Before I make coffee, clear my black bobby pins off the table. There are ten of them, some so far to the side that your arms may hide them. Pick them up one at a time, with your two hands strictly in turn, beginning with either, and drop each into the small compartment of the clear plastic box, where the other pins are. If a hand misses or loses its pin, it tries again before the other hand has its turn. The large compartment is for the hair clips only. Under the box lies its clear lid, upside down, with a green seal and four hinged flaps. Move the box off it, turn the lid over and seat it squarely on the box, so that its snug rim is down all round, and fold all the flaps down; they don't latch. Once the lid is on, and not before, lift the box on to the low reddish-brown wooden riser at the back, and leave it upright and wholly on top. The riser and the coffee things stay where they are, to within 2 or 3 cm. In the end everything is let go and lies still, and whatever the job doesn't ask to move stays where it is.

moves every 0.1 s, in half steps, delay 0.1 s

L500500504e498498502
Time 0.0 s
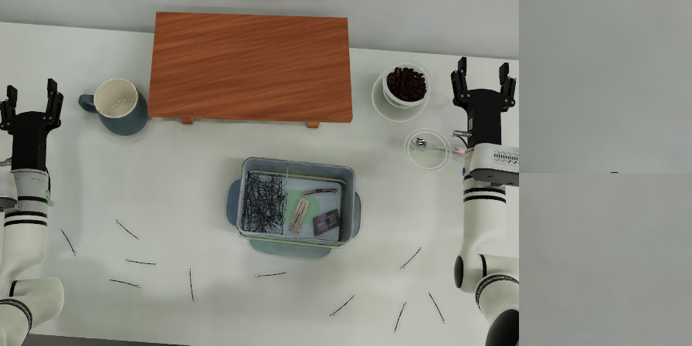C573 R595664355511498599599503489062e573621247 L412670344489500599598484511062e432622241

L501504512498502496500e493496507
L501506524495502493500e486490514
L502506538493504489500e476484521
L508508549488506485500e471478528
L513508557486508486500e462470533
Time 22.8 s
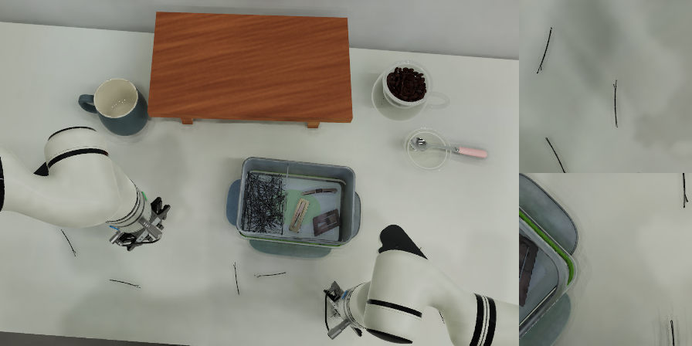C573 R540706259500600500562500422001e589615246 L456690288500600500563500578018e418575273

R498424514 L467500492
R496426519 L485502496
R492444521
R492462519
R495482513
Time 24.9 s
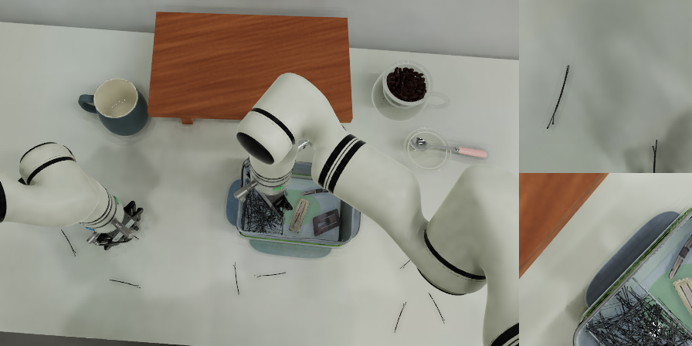C573 R507694304501600500563500423001e547598271 L446709292500600500562500578018e417588269

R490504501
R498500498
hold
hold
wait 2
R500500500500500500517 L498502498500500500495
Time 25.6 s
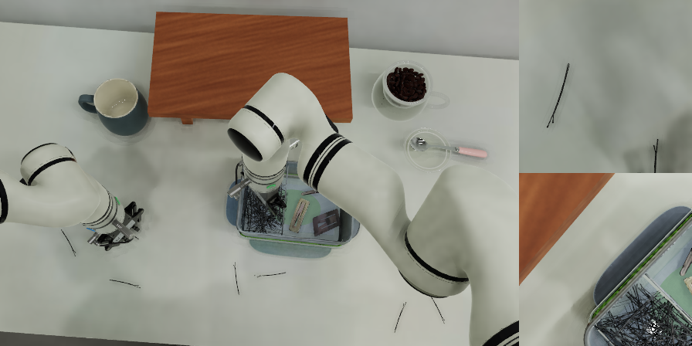C573 R506695304501600500563500423001e544598271 L447709291500600500562500579018e417588268

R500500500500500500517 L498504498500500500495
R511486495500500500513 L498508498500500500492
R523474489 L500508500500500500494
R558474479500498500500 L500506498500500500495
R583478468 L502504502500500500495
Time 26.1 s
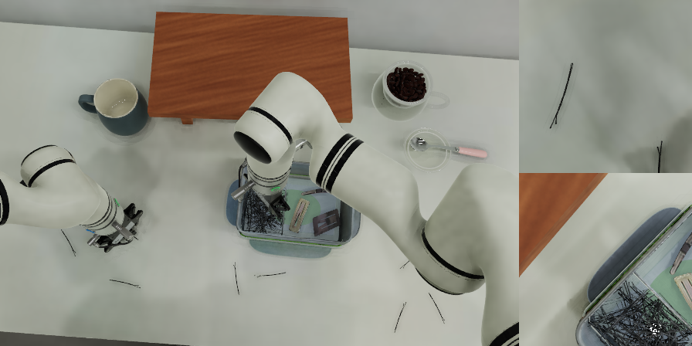C573 R509690301500600500565501424018e554599270 L446710291500600499562501579006e417589268

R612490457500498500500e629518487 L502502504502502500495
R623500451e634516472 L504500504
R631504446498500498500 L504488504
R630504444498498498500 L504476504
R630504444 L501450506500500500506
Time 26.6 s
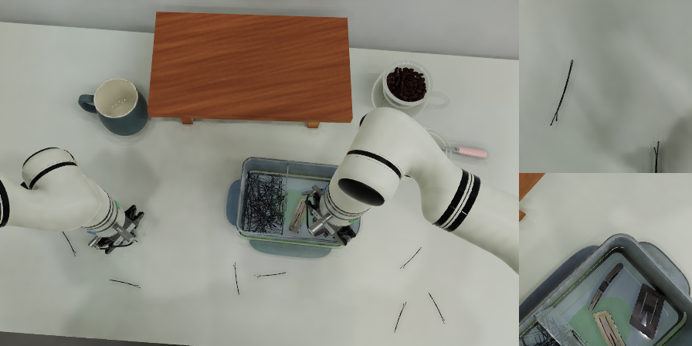C573 R537689289499600500567501426018e582603263 L447709290501600500562500578001e416586269

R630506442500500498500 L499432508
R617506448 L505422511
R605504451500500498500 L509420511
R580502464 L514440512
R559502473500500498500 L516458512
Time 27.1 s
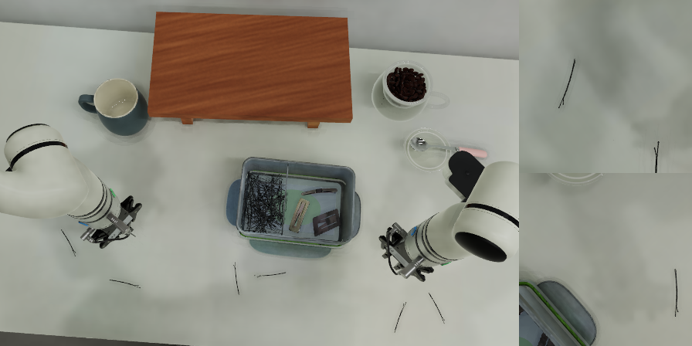C573 R563690277500600500568500427018e604600249 L450693291501600499562500578001e414577271

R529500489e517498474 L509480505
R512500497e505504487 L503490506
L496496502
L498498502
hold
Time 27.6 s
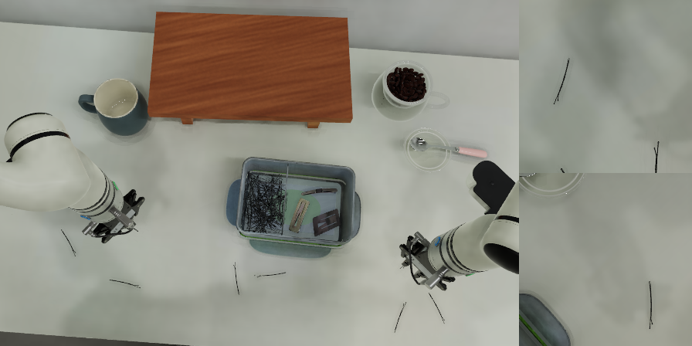C573 R567690275500600500568500427018e607599244 L451690292500600500562500578001e416574272

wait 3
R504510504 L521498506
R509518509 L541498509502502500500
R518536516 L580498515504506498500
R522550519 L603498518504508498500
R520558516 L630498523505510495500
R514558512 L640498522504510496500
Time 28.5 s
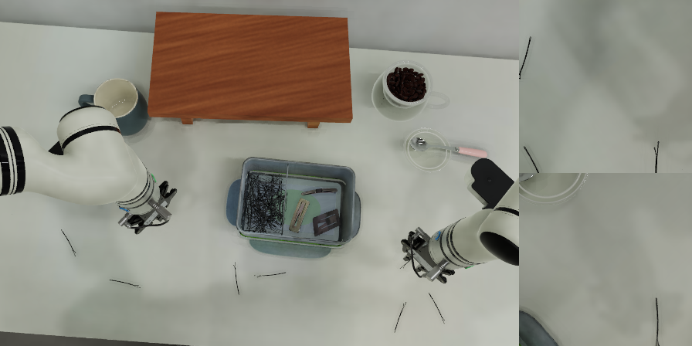C573 R571699279500600500569500427018e606602243 L469689297501600503564497577001e429576276

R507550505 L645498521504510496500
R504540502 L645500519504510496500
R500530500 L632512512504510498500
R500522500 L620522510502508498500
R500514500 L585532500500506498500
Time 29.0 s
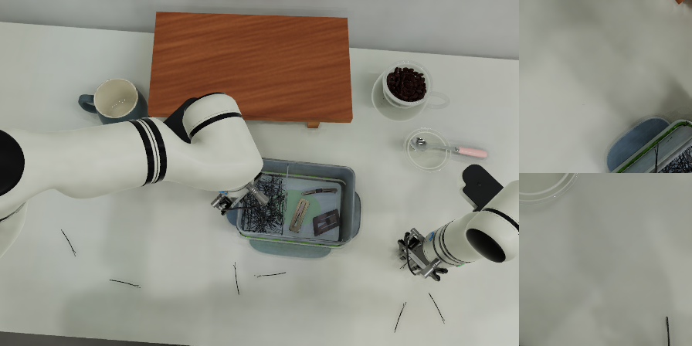C573 R572708280500600500569500427018e603605243 L502690305505600507569492572001e454582276

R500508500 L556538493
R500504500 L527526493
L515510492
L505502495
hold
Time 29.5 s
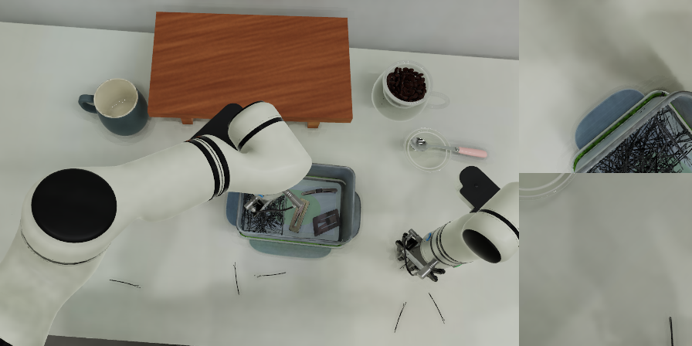C573 R571709280500600500568500427018e603606243 L509695304505600507570492571001e466587272

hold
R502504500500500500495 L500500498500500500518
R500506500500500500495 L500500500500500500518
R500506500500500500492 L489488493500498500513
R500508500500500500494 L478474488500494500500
